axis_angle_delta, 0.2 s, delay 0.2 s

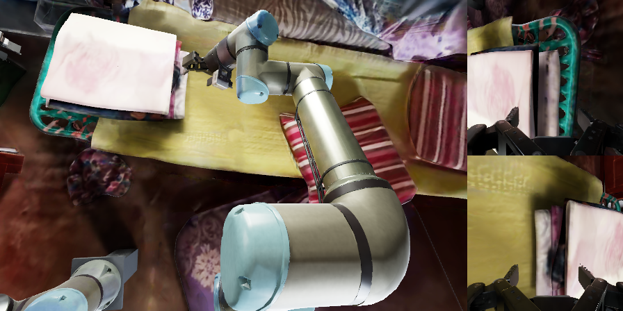R 662 -29 142, 5 55 -83, 7 83 55, 88. L 710 517 157, -6 -55 -84, 7 83 -55, 88. Camera 278 -71 836, 17 -11 -98, -2 -99 11

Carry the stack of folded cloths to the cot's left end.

right position: -0.1 0.1 0.1; rotation: -0.99 0.10 0.03 0.2; gripper: 8.7
left position: 0.0 0.0 0.2; rotation: 0.91 -0.41 -0.01 0.4; gripper: 8.7
